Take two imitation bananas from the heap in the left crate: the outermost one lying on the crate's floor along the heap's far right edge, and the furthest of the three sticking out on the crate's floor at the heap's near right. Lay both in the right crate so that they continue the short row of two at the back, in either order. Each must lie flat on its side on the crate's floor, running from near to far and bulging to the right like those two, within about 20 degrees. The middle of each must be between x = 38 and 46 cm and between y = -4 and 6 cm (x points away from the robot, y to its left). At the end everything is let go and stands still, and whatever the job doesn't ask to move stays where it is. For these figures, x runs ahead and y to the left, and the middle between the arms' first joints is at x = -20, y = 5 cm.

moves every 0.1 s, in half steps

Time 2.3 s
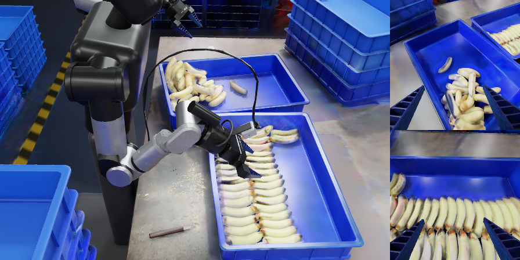C542 R554711445580559509511500401104e449705438 L507680604575558467460500408104e394639606

L530520499500492500460
L561538500499484502460
L573552488501482504460
L581558484501478504468
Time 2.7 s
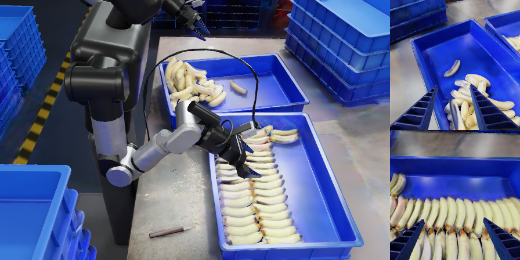C542 R554711445580559509511500401104e449705438 L521687605578559479473501404051e402633613

L579562470500476506481
L575566463500474506494
L584568447500468506500e609596560
L602568430499458504500e650618563
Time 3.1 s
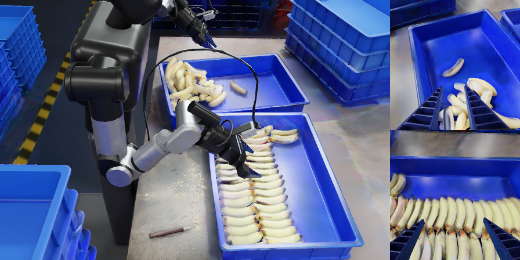C542 R554711445580559509511500401104e449705438 L529700600575565488486498401039e417631621

L605558420502448501500e694600556
L603548415505442497500e730594536
L583534411508438496500e732626505
L563528409509436497500e723668460
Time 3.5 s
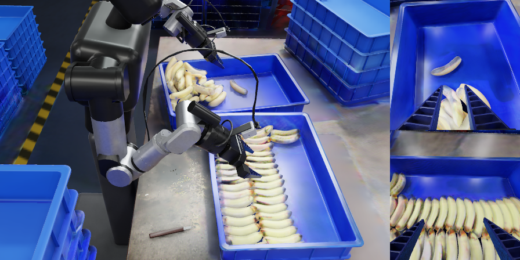C542 R554711445580559509511500401104e449705438 L537713590570572506511497401039e441649625

L533526397506438500500e711684423
L508530377503444503500e701678390
L479532369500454506500e671638378
L457536385499462510500e699484414
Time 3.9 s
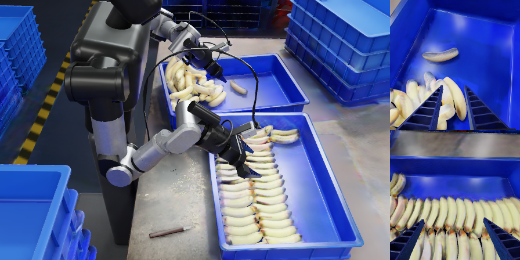C542 R554711445580559509511500401104e449705438 L535721572560575528545498411039e470672611

L446538420497474510500e685380446
L439538466503470509500e654374440
L437538480504472508500e610414432
L446532485503478505500e573454437
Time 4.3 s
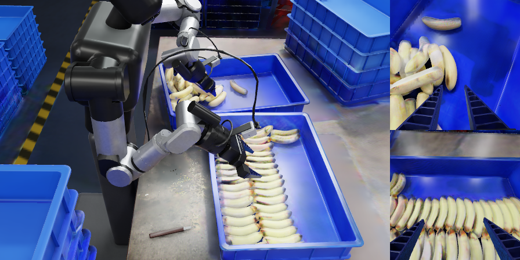C542 R554711445580559509511500401104e449705438 L523729562548580536562498422039e495657600

L475514492503494503500
L497502497
hold
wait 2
L501514503
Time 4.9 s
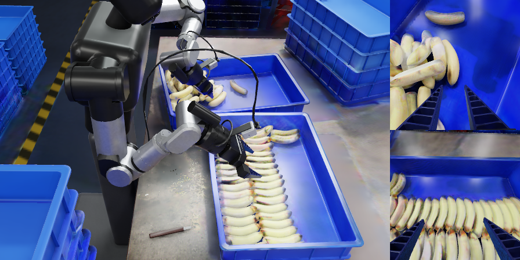C542 R554711445580559509511500401104e449705438 L521730561547580538563500422039e499656597

L503528503
L503542503
L503548503e507498490
L502544507e510494488
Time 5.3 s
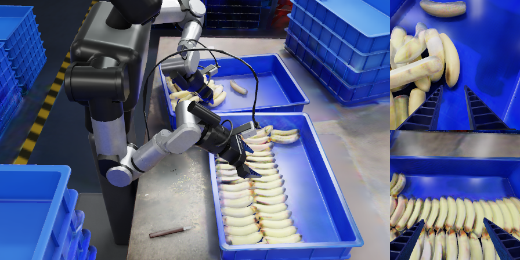C542 R554711445580559509511500401104e449705438 L522739561547580538563500422039e499657595

L506536506500500500500
L507530504
L506526506
L511516497e511492487
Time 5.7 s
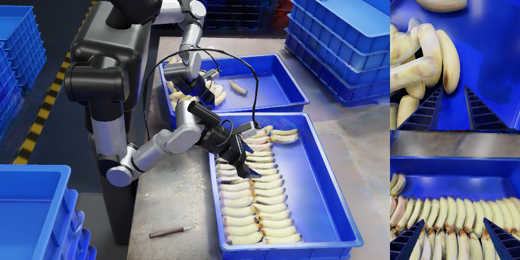C542 R554711445580559509511500401104e449705438 L524744562547580538563500422039e499658595

L511508491e517488480
L522500497
L523502505
L528500517
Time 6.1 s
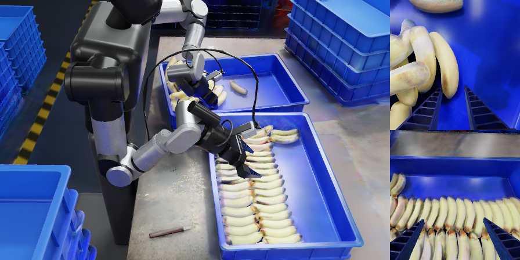C542 R554711445580559509511500401104e449705438 L528745562547580537563500422039e501656593

L533498523
L522498516500498500460
L507498504500498500460
L503500499500500500471
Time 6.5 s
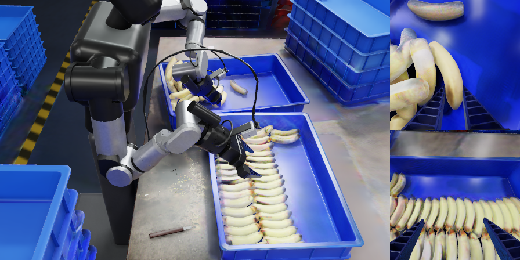C542 R554711445580559509511500401104e449705438 L531745565546580538563500423030e500654595

L503500499500500500471
L503500499498500499471
hold
hold
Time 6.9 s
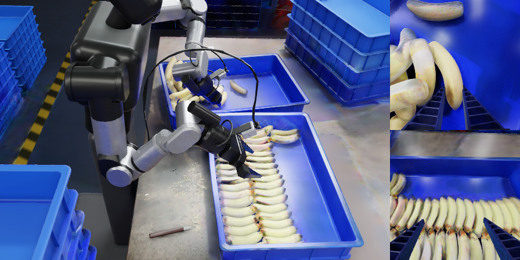C542 R554711445580559509511500401104e449705438 L531745565546580538563500423030e500654595

hold
hold
L499498491500502500490
L499498483500506500490
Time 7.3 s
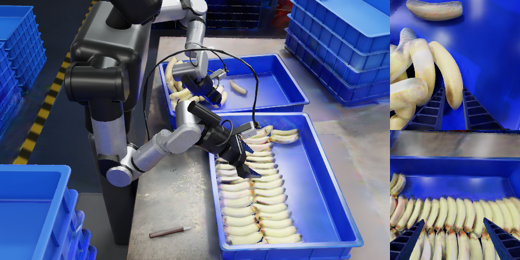C542 R554711445580559509511500401104e449705438 L531745564547580537562500422030e500654595

L501496471500510500490
L501494469500512500490
L503468476500508500490
L507442485501506498490
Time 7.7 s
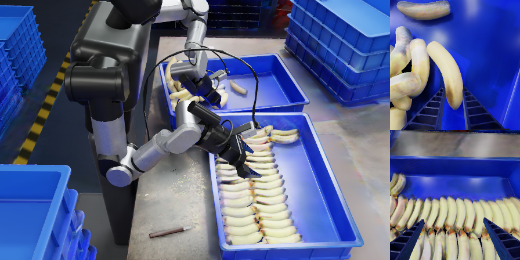C542 R554711445580559509511500401104e449705438 L531741559549580534557500418030e502652593

L526412472499516496490
L531396462499524497490
L547400444497530497490
L553416433497536495490
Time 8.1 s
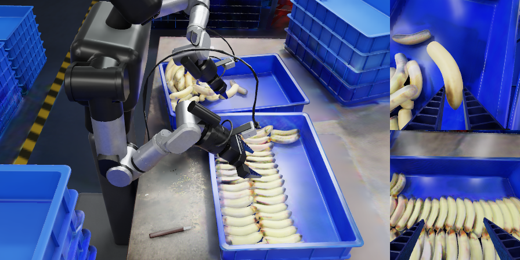C542 R554711445580559509511500401104e449705438 L539722549555580523540499408030e503640593

L565438420497538495490
L572458412497538497490
L581478404497538495490
L585492399497540495490e518524464
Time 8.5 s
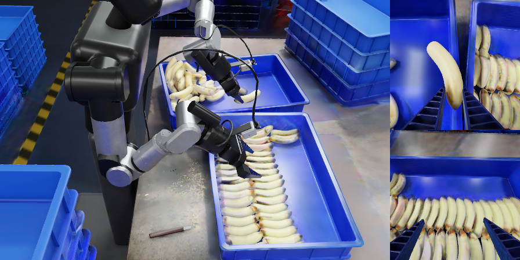C542 R554711445580559509511500401104e449705438 L554714529562579504510497401030e506636587

L582506400497536497490e519536460
L580514406497530497490
L577526411499526497490
L575534415499524497490
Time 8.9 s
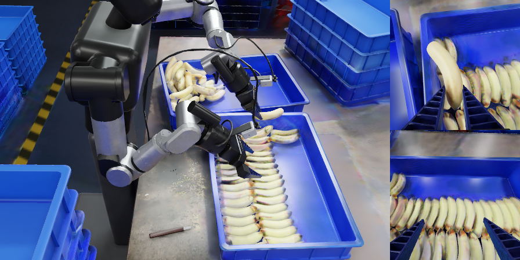C542 R554711445580559509511500401104e449705438 L570718508562577487485496401030e510643576

L571546422499520497490e511552434
L567554429499514497490e506558428
L563560428497514501490
L567558429500514500490
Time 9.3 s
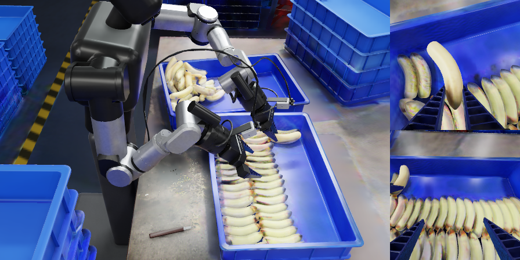C542 R554711445580559509511500401104e449705438 L583729490560577477470495405030e511652561

L554542454501508498490
L536528474501504498490
L521514492
L505506497
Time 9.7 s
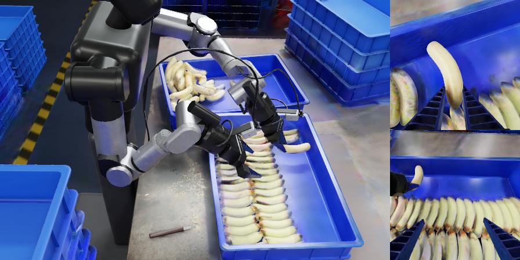C542 R554711445580559509511500401104e449705438 L589734484560576475467495406030e510656550

hold
hold
hold
L500510500
L501520498
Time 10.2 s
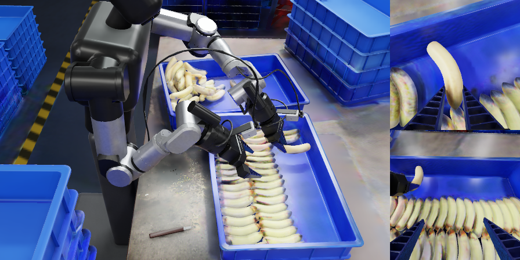C542 R554711445580559509511500401104e449705438 L589735484560576475467495406030e510657549

L501528496
L501532496499498502490
L501530498
L501528498
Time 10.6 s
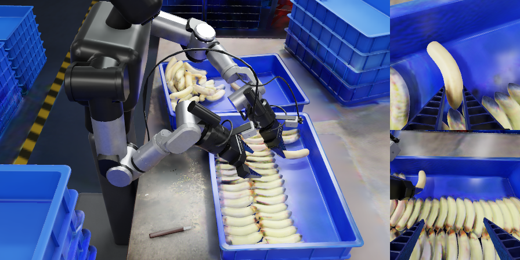C542 R554711445580559509511500401104e449705438 L590741483559577475468494405030e508660545

L501524498
L501522503
L501514503
L499510502
